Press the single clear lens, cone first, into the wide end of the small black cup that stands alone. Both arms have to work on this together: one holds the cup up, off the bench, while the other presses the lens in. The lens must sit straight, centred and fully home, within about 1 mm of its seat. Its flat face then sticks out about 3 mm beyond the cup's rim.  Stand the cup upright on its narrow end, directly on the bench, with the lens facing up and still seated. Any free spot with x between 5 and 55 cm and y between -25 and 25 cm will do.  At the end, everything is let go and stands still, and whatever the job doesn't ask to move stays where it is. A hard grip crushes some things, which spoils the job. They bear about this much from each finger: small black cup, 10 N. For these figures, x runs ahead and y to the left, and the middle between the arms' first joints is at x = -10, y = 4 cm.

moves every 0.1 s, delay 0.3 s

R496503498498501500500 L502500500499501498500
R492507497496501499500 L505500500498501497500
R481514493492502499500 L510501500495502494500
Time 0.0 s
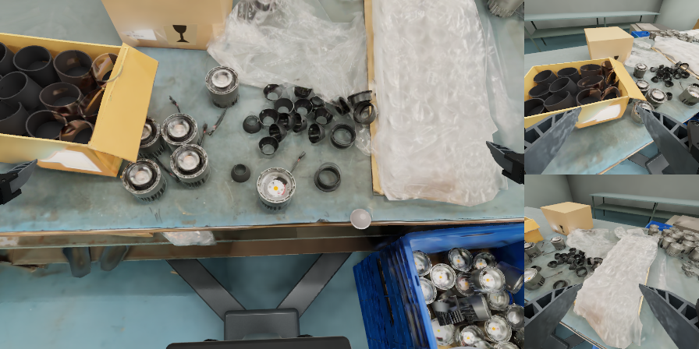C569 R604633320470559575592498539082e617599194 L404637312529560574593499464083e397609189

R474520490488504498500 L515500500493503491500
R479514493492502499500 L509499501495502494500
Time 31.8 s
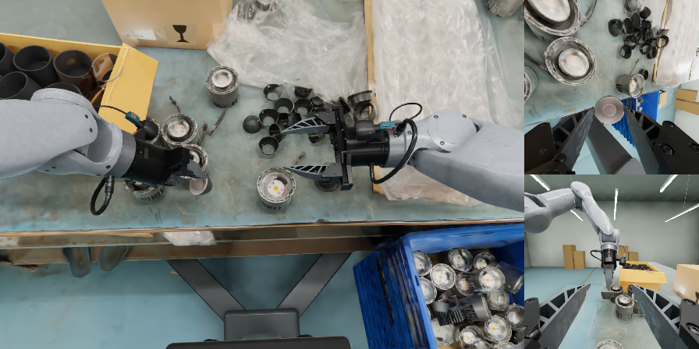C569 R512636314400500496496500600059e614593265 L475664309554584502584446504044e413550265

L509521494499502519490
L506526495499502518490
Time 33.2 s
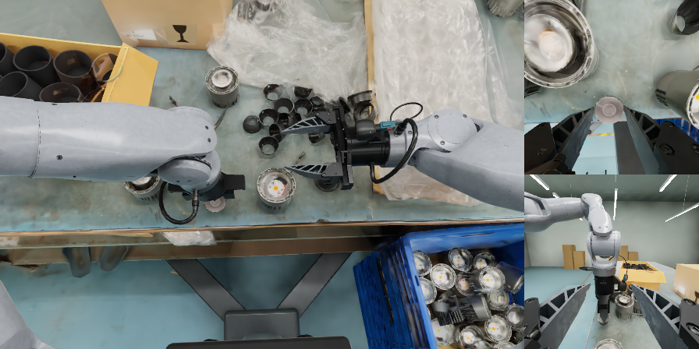C569 R512636314400500497497500600059e614593265 L480686306503600500600497503044e423570284

L501504499
L499503500
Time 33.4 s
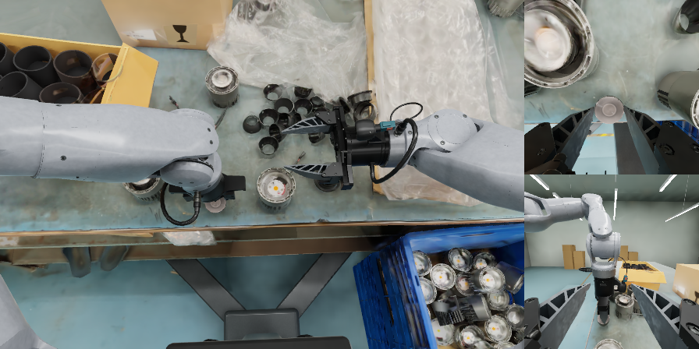C569 R512636314400500497497500600059e614593265 L480687306501600500600499503044e423571285

L499503501
L499502501
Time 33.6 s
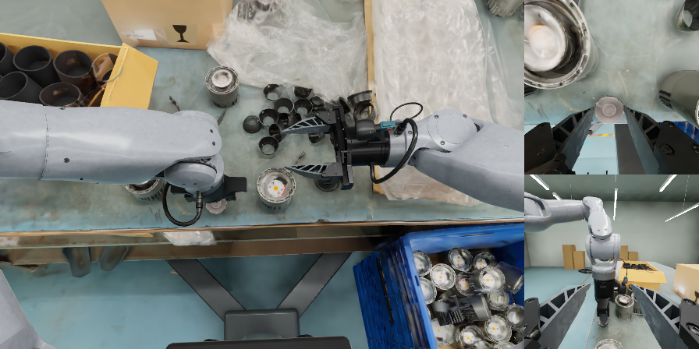C569 R512636314400500497497500600059e614593265 L480688306501600500600499503044e422573285

hold
hold
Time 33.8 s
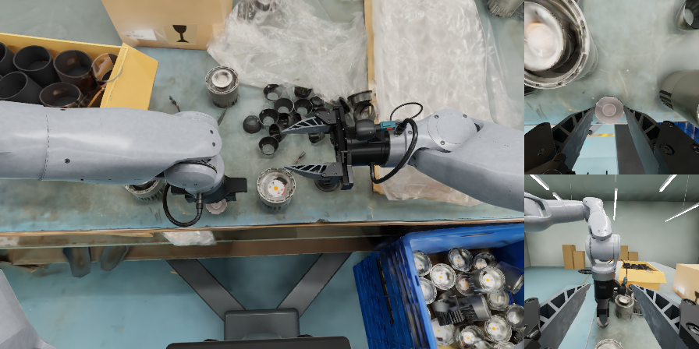C569 R512636314400500497497500600059e614593265 L480688306501600500600499503044e422574285

hold
hold
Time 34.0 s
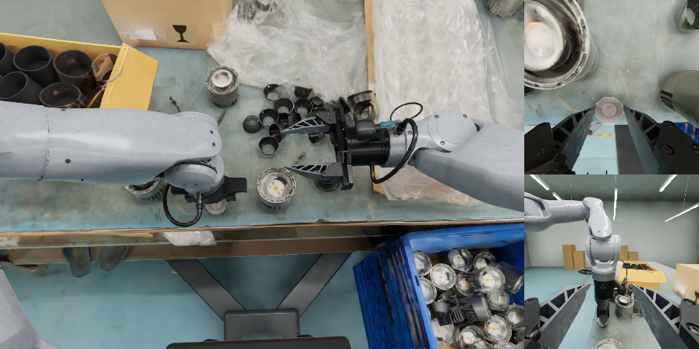C569 R512636314400500497497500600059e614593265 L480688306501600500600499503044e422574285

L499500501500500501514
L499500501500500501514
L499500501500500500512
hold
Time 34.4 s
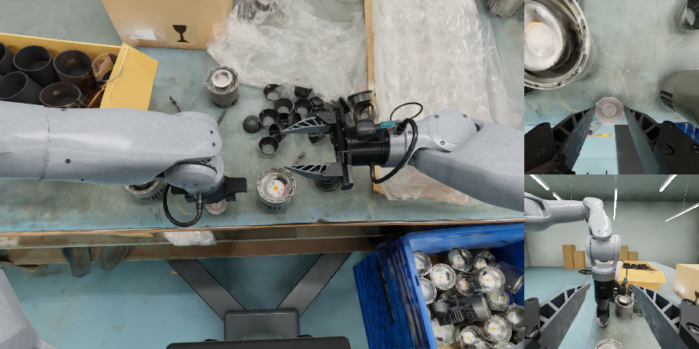C569 R512636314400500497497500600059e614593265 L480688306501600500600499503044e422574285

hold
hold
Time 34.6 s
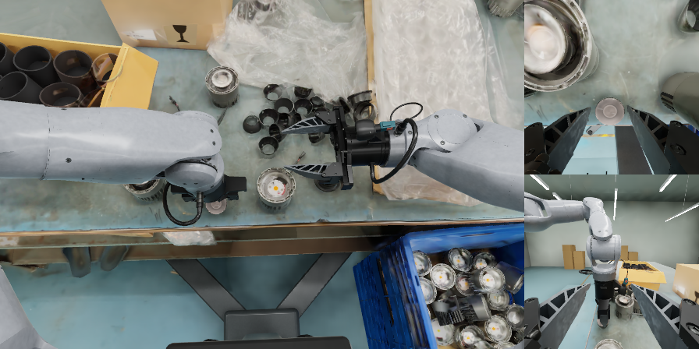C569 R512636314400500497497500600059e614593265 L480688307500600500600500503056e422574285

hold
L500494499
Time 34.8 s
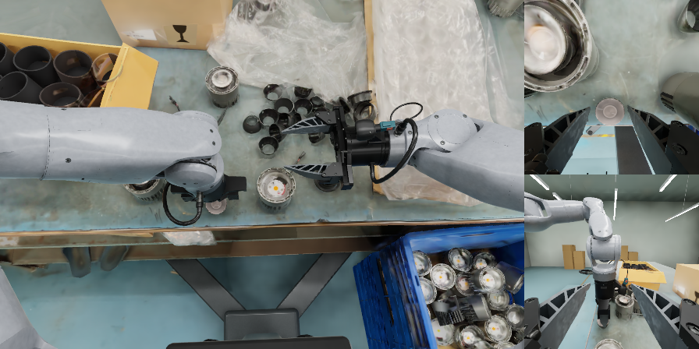C569 R512636314400500497497500600059e614593265 L480688307500600500600500503056e422574285

L500489499
L500474501
L501462502
L502456504e475503486
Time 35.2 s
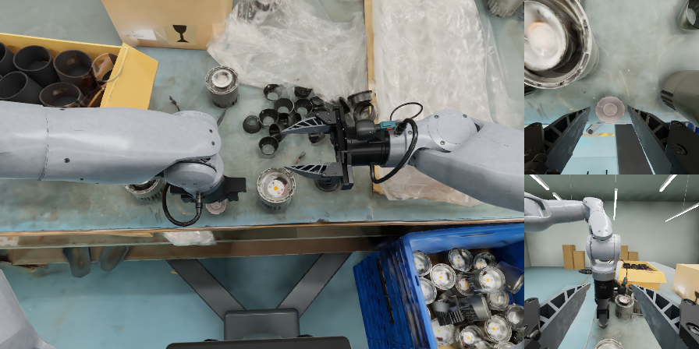C569 R512636314400500497497500600059e614593265 L480687306500600499600500503056e422573285

L502456504e467526486
L504469501
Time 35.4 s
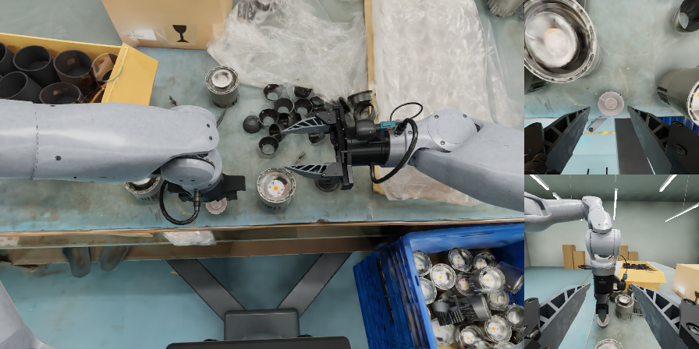C569 R512636314400500497497500600059e614593265 L480682305500600499600500503056e420571283

L504481500
L502492498
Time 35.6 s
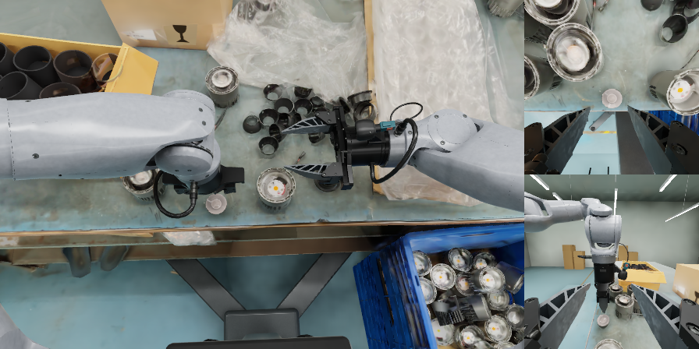C569 R512636314400500497497500600059e614593265 L479671307498600500600502503056e414574280

L502497499
hold
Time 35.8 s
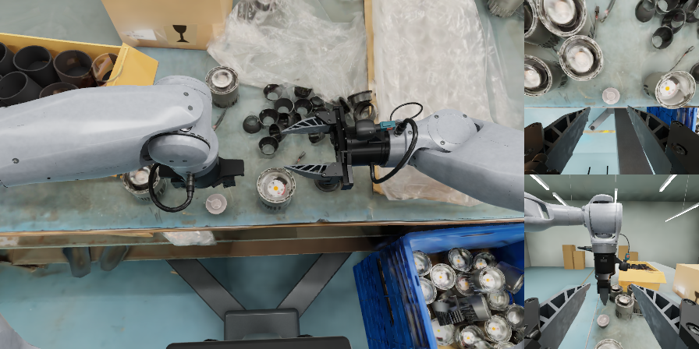C569 R512636314400500497497500600059e614593265 L480667307500600500600500503056e410579278

hold
hold
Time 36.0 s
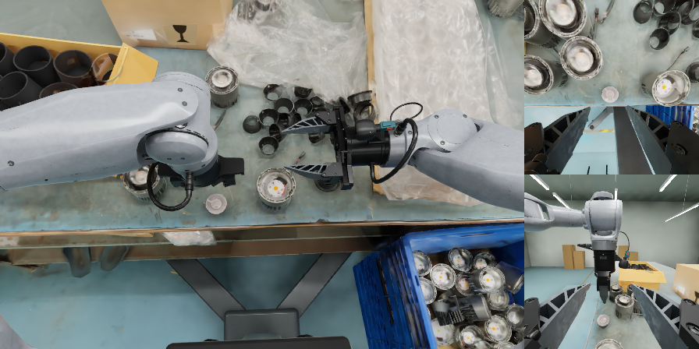C569 R512636314400500497497500600059e614593265 L480666307500600500600500503056e410581278

hold
hold
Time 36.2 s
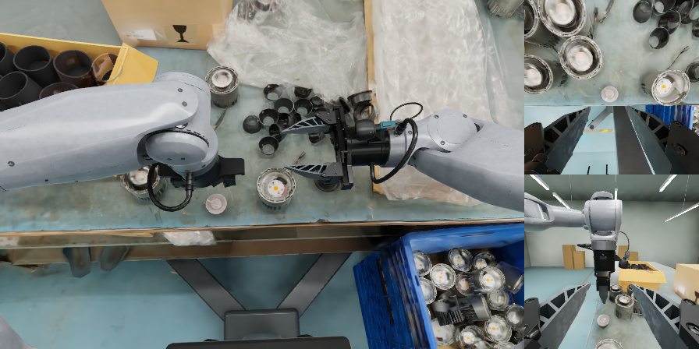C569 R512636314400500497497500600059e614593265 L480666306501600500600499503056e409581278

hold
hold
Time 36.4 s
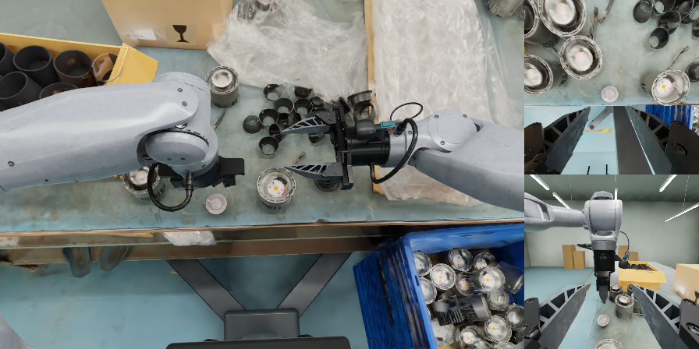C569 R512636314400500497497500600059e614593265 L480666306501600500600499503056e409581278

hold
hold
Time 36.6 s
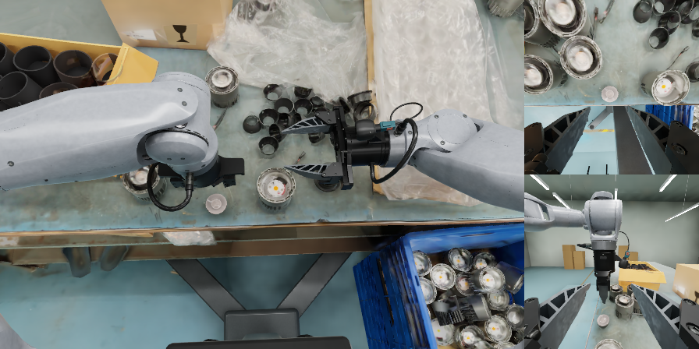C569 R512636314400500497497500600059e614593265 L480666306501600500600499503056e409581278

hold
hold
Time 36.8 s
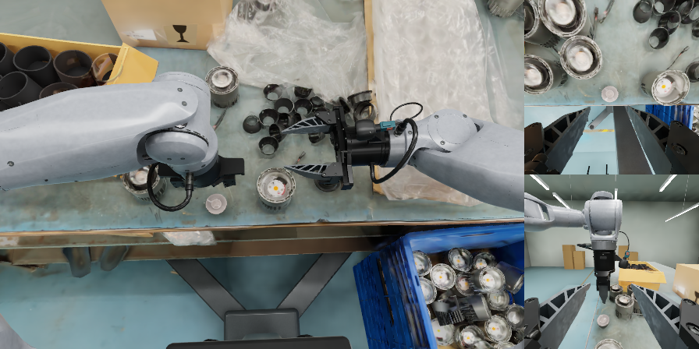C569 R512636314400500497497500600059e614593265 L480666306501600500600499503056e409581278

hold
hold
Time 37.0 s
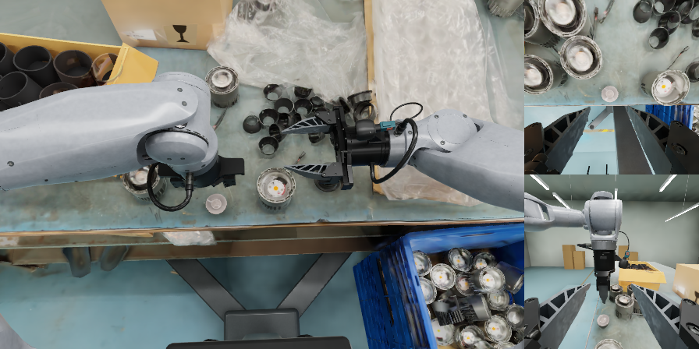C569 R512636314400500497497500600059e614593265 L480666306501600500600499503056e409581278

done
